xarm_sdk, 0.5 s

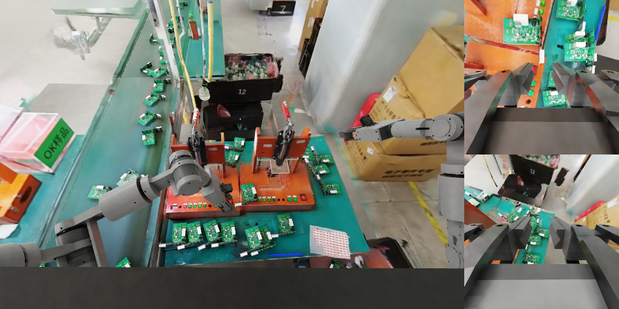R 660 -429 263, 64 10 -76, 31 -94 14, 29. L 451 14 96, 7 -35 -93, -97 -25 2, 30. Base. Camera 106 0 885, 59 1 -81, 0 -100 -1
right.set_servo_cartesian([660.3, -428.8, 262.5, 169.6, -39.2, 24.9])
right.set_gripper_position(330)
left.set_servo_cartesian([451.4, 13.7, 95.9, 178.7, -20.9, -75.0])
left.set_gripper_position(349)
base.move(0.0, 0.0, 0.0)

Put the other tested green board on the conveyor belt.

right.set_servo_cartesian([660.3, -429.0, 262.7, 169.6, -39.2, 24.9])
right.set_gripper_position(355)
left.set_servo_cartesian([454.5, 1.5, 99.7, 180.1, -20.9, -77.4])
left.set_gripper_position(358)
